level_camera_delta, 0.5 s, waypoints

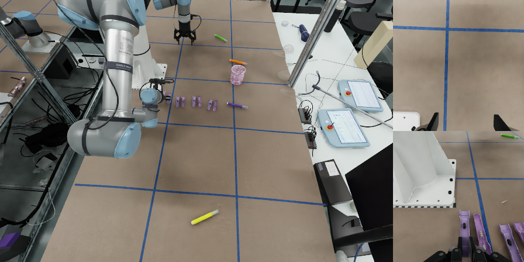R -206 965 907, 6 75 66, 100 0 -9, 16. L -71 874 1331, 0 100 0, 100 0 -9, 88. Camera 1005, 1 83 56, 100 -1 0

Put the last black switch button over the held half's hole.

R500516499500500500484 L500500501500500500499
